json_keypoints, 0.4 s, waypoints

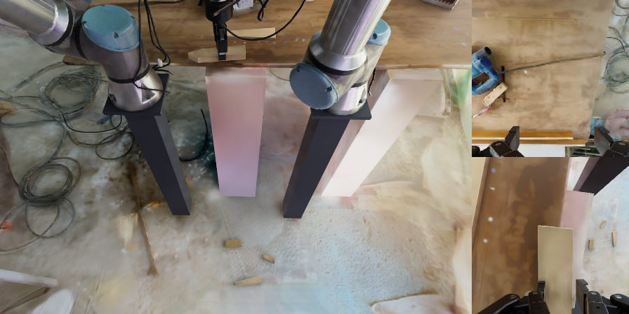R 123 50 50, 0 0 -100, -99 -16 0, 39. L 375 350 406, 45 0 -89, 0 100 0, 88. Camera -616 -16 607, 55 2 -84, 3 -100 0
{"right": {"points": [122.9, 50.0, 169.7, 152.0, 54.5, 49.6, 93.6, 44.8, 49.7]}, "left": {"points": [320.1, 349.7, 513.0, 374.5, 404.0, 406.4, 374.7, 296.4, 405.9]}}

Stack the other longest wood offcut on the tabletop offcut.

{"right": {"points": [264.7, -28.0, 185.5, 274.6, -28.1, 65.5, 254.2, -28.6, 65.5]}}
